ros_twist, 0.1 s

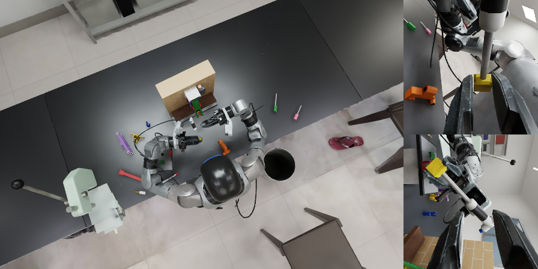R 244 -33 248, -2 99 -13, 2 13 99, 28. L 202 3 198, -36 -93 8, -61 30 74, 17. Camera 17 69 1189, 20 -8 -98, -41 -91 -1

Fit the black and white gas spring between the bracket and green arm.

right_twist: {linear: {x: 0.008, y: -0.006, z: 0.006}, angular: {x: -0.25, y: -0.81, z: -0.10}}
right_gripper: {position: 0.029}
left_twist: {linear: {x: 0.000, y: 0.000, z: 0.000}, angular: {x: 0.00, y: 0.14, z: -0.05}}
left_gripper: {position: 0.001}
